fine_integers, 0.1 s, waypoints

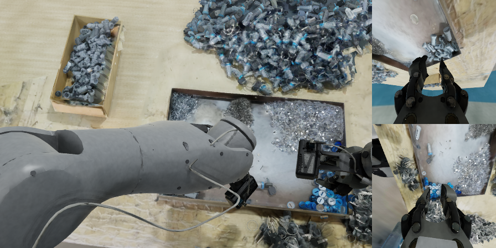R 399 -243 133, 3 34 -94, 100 -10 0, 26. L 397 28 86, 13 18 -97, -82 57 0, 27. Camera 194 18 890, 35 4 -94, 12 -99 0
39888,-24315,13299,-21345,-19389,-3730,2566,39721,2753,8590,-13578,26047,1498,2699

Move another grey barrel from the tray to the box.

39885,-24312,13285,-21348,-19365,-3723,2728,38501,950,6860,-13742,26123,1420,2750
